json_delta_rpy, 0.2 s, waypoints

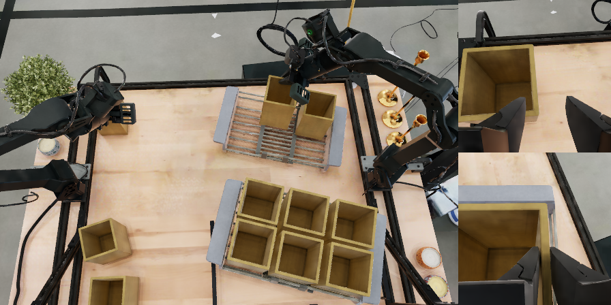R 241 -166 219, 15 61 -78, 97 -25 0, 6. L 192 317 185, 63 -6 -77, -9 -100 1, 29. Camera -288 1 1034, 36 -1 -93, -4 -100 0

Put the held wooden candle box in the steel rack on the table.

{"right": {"position": {"x": 4.4, "y": -9.5, "z": -0.4}, "rotation": {"roll": 0.3, "pitch": 0.5, "yaw": -0.8}, "grip": 0.00}, "left": {"position": {"x": 9.0, "y": 7.1, "z": -5.2}, "rotation": {"roll": 0.0, "pitch": -0.1, "yaw": 4.1}, "grip": 0.38}}
